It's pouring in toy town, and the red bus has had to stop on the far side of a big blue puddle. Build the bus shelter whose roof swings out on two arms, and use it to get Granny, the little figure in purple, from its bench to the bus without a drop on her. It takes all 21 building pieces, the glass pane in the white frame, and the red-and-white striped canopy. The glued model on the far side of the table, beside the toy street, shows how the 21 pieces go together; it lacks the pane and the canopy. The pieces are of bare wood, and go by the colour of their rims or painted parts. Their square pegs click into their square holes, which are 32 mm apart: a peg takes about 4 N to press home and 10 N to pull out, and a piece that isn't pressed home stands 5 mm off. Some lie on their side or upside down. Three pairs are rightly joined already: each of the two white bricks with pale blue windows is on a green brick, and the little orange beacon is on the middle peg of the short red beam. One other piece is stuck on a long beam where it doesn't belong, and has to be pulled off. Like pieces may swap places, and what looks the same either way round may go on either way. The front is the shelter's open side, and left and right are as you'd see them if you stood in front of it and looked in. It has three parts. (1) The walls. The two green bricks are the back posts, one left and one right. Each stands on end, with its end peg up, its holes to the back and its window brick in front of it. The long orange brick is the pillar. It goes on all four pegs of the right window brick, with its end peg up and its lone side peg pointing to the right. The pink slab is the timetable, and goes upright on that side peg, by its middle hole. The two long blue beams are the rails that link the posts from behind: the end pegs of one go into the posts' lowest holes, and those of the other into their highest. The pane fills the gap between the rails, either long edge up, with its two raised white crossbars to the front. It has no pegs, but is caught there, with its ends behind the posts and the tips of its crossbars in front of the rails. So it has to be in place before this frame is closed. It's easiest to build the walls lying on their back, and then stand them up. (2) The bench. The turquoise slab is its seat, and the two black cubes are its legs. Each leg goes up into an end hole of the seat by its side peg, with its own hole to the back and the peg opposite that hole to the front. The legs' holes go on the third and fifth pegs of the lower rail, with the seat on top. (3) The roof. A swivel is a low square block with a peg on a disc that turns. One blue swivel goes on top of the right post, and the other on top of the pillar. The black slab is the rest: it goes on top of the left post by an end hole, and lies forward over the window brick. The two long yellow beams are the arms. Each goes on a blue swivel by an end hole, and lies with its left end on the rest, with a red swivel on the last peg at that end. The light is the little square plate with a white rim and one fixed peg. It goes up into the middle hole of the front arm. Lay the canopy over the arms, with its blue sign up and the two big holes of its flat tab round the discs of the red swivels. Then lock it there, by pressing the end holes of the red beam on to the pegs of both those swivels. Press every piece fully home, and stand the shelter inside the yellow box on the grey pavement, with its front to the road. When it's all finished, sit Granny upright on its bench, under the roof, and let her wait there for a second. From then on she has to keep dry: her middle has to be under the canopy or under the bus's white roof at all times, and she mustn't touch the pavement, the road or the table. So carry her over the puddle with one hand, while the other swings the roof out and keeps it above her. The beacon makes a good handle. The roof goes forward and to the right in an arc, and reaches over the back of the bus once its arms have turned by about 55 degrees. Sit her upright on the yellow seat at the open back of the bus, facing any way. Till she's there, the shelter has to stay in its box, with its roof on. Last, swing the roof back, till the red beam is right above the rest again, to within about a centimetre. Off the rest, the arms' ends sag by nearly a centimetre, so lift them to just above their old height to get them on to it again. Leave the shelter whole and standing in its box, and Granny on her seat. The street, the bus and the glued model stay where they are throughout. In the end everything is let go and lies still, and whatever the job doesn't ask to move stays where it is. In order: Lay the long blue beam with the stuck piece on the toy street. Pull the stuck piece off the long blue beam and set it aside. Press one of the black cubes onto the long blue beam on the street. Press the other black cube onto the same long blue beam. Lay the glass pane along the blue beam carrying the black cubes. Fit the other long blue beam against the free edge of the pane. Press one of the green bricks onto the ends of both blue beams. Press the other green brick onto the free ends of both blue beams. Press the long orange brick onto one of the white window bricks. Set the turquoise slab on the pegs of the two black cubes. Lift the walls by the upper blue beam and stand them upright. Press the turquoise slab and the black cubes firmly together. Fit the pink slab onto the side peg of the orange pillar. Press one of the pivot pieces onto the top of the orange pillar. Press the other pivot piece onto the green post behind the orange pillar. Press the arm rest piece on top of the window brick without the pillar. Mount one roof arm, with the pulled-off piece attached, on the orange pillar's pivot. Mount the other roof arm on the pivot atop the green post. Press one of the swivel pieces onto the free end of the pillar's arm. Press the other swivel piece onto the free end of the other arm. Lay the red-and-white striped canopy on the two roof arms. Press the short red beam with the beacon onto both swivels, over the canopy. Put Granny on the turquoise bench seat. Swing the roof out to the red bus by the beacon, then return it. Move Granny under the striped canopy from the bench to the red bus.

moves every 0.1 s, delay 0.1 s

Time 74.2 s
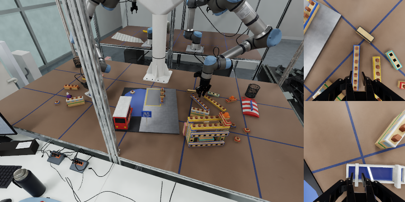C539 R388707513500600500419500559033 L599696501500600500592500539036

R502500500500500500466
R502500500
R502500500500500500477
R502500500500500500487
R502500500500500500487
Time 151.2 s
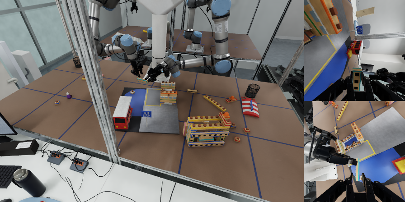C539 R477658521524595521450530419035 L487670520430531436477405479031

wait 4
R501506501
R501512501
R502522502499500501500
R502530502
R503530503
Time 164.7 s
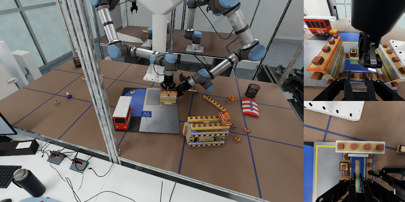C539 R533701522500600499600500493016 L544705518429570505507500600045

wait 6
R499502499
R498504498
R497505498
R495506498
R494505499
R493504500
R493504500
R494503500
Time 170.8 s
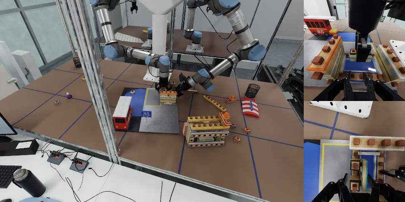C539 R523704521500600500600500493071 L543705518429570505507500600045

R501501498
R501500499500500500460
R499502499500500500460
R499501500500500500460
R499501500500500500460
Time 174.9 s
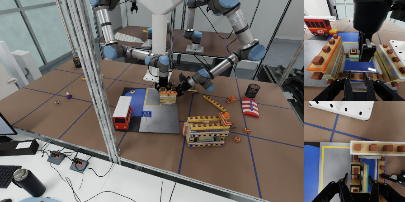C539 R523705524501600500600499493068 L543705518429570505507500600045

R500500504
R499501503500500500460
R498502502500500501460 L502501500
R498502502500500501460 L502501500
R498502502500500501460 L502501499
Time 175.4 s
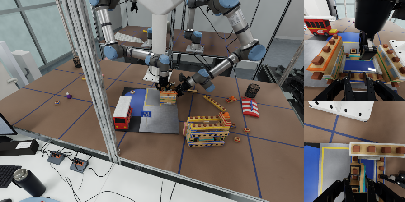C539 R524704525501600499600499493046 L543705518429570505508500600045

R498502502 L502501499
R498502502 L502501499
R498502502 L502501499
R498502502 L502501499
R498502502500500501460 L502501499
R497502502501500501460 L502501499
R497503501501500501527 L502501499
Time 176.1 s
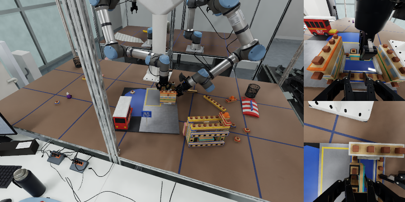C539 R524704525501600499600499493041 L543705518429570506508500600045

R497503501501500501528 L502502499
R496503501501500501529 L503502499
R496503501500500501530 L503502499
R496503501500500501529 L503501499
R499501501500500500513 L502501499
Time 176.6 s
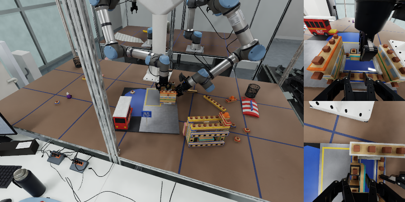C539 R523705525500600500600500493062 L543705518429570506508500600045

L502501499
L502501499
L502501499
L502501499
L502501499
L502501499
L502501499
L502501499
L502501499
L502501499
L502501499
L502501499
L502501499
L502501499
L502501499
R500494500 L502501499
R500487500 L502501499
R499474500 L502501499
R498463500 L502501499
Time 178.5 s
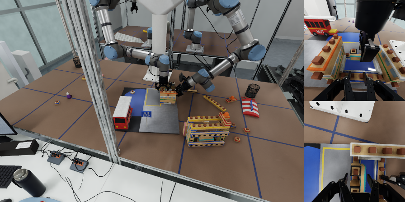C539 R523704526500600500600500493069 L543705518429570506508500600045

R492461503500503500484 L502501499
R487463505500505500484 L502501499
R475472512500509500484 L501498498498500500490
R464481518500512500490 L501494496496500500490
R449487527500517500494 L498487492490500500490
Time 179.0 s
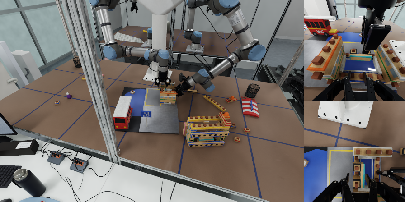C539 R521694527500600500599500490056 L543705518429570505508500600045

R437490534500521500500 L495480488484500501490
R425491541500526500500 L491472484477500502490
R416491546500529500500 L488466480471500502490
R410492549500531500500 L487462478467500503490
R407493551500532500500 L486460476464500503490
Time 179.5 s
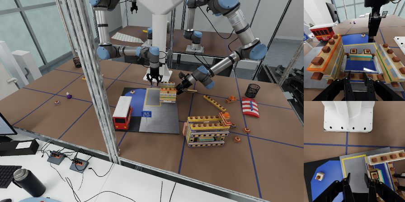C539 R502691538501600500595499468052 L542699514429570493507518598045

R405494551500532500500 L486461476463500503490
R405495552500533500500 L486462476462500503490
R405496552500533501500 L485464476462500503490
R405497552500533500500 L486466477462500502490
R405497552500533500500 L486469477462500502490
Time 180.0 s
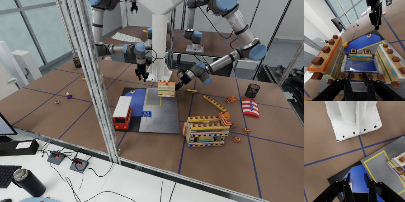C539 R474690554500600500579500438052 L538689507426560468506554584045

R405497552500533500500 L485471478463500503490
R405497552500533500500 L485472479464500503490
R406497552500533500500 L486473480465500503490
R406497552500533500500 L487466481467500503490
R406497552500533500500 L488459482468499503490
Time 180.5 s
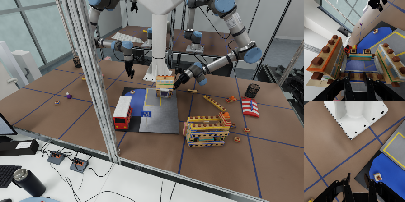C539 R446690570500600500553500415052 L534681500425541448505582558045

R406497552500533500500 L490457485472499502490
R406497553499533500500 L491457487475499502490
R406497553499533500500 L493464490480500502490
R406497553499533500500 L494471492485500502490
R407499553500532500500 L496480495490500501490
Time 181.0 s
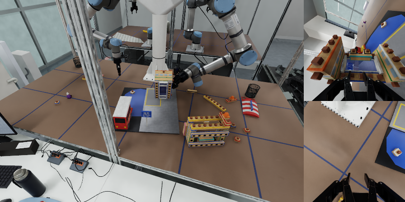C539 R418690586500600500521500402052 L531669496424523439503595532045

R407501553500532500500 L497487497494500501490
R407505553500532500500 L498492498497500501490
R407510553500532500500 L499495498
R408515552500532500500 L499497499
R411518550500531500500 L500497499
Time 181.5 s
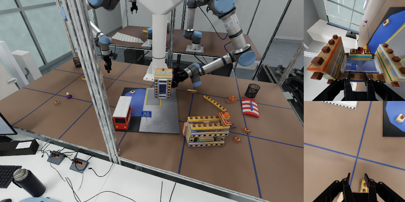C539 R390691602500600500488500401052 L530666495424519438502596526045

R419519546500528500500 L500498499
R426519542500525500500 L500498499
R437516535500521500500
R446514530500518500500
R459511523500514500500
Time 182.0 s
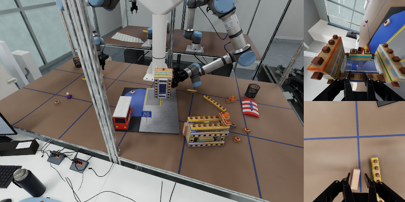C539 R367697615500600499461500408052 L530665495424518437502597526045

R469508517500510500500
R480505511500507501500
R487503507500504501500
R492502504
R495501502
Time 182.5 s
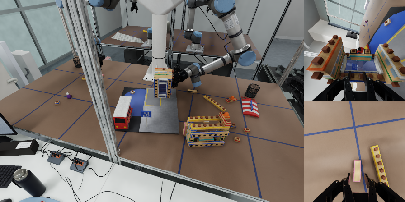C539 R359699620500600499451500413052 L530665495424518437502597526045

R497500501
R498500501
hold
hold
hold
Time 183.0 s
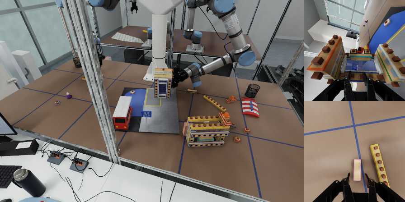C539 R358699620500600499451499413052 L530665495424518437502597526045

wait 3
R500507499
R500513499
R500523498
R501531497500499499500
R501531497
R501529497
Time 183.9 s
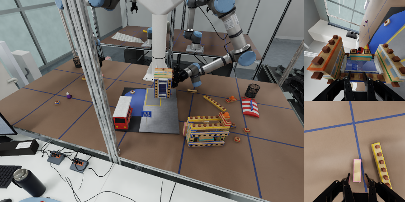C539 R357704620499600500451499413052 L530665495424518438502597526045

R501523498
R502519498
R502514499
R502510499
R502505499500500500460
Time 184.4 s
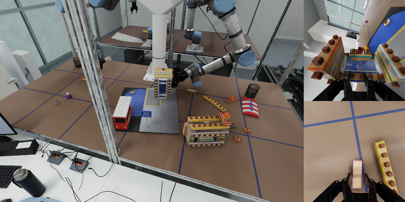C539 R357711620500600500451500413052 L530665495424518438502597526045

R502502499500500500460
R502500499500500500460
R502500499
R502500499500500499460
R502500499500500499468
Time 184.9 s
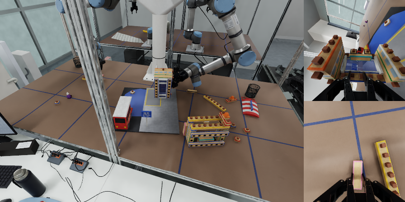C539 R357712620500600500451500413031 L530665495424518438502597526045

R502500499500500499468
R501500499500500499468
hold
hold
hold
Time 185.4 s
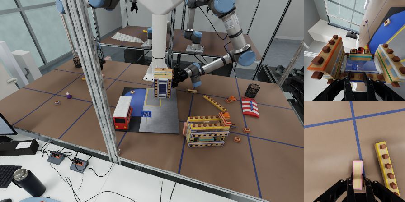C539 R358711619501600500451500413031 L530665495424518438502597526045

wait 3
R499493500
R499486500
R501478496501500501490
R503472492501499502490
R508472480503497503490
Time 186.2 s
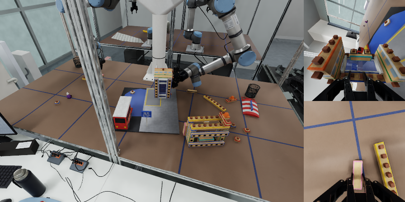C539 R358709619501600500451500413031 L530665495424518438502597526045

R513473469504495503490
R516471452505493504490
R519469436506491504490
R517466422507492505490
R515463411507492505490
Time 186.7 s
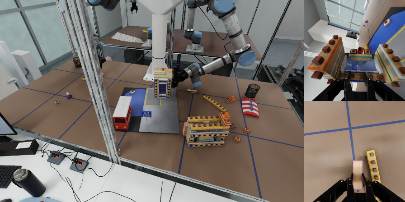C539 R361701608496600504456502410031 L530665495424518438502597526045

R515461405507494504490
R516460402506494503490
R521460401505495501490
R526460401504495499490
R533461403503495498490
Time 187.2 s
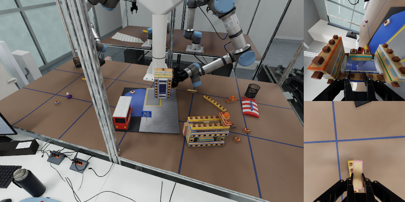C539 R366691580492599511463507408031 L530665495424518438502597526045

R538462405502496497490
R545463408501496497490
R550463411501495496490
R557464415501495496490
R561464418501495496490
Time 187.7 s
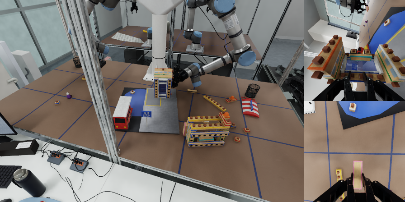C539 R377680552494599512467510406031 L530665495424518438502597526045

R567464422500495495490
R571464425500495495490
R575464430500494495490
R579463433500494495490
R582463438500494495490
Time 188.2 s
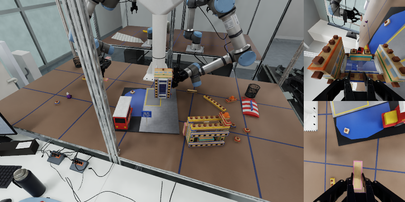C539 R397670528498599512473511404031 L530665495424518438502597526045

R585462442500494495490
R588462447500494495490
R591463452500494495490
R593463456500494495490
R595462460500494495490
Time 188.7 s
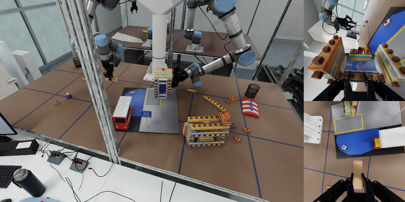C539 R422659510503599512480512403031 L530665495424518438502597526045

R597462465500494495490
R599462469500495495490
R600462474501495495490
R601463478501495496490
R603463483502495496490
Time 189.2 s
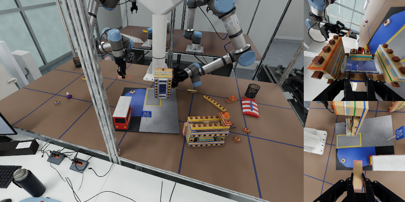C539 R451648499507599512486513402031 L530665495424518438502597526045

R604464487502495496490
R605465493503496497490
R605467498504496498490
R605470505506497500490
R604474511507497501490
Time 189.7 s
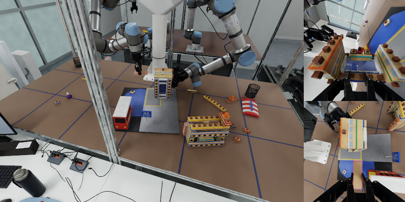C539 R481637495510598515491516402031 L530665495424518438502597526045

R597479517508497503490
R590484521509498504490
R576489522508498504490
R565492522508499505490
R549495519506499504490
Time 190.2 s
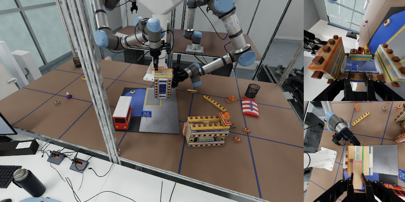C539 R509631499507597523493524403031 L530665495424518438502597526045

R537497516505500504490
R524498512504500503490
R514499508
R508500505
R504500503
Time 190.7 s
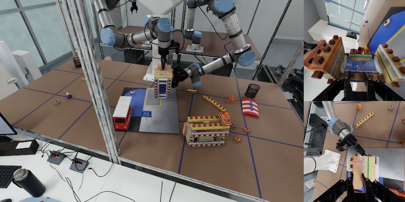C539 R520630503503596528493528404031 L530665495424518438502597526045

R503500502
R502500501
hold
hold
hold
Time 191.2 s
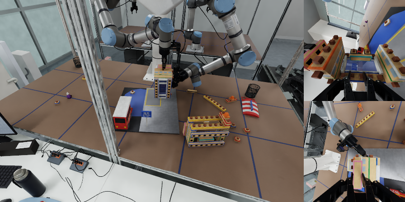C539 R521630503503596529493529405031 L530665495424518438502597526045

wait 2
R496502501499499499490
R493504501
R491506502498499499490
R490507501498499499490
R491506501
R494504500
R496503500
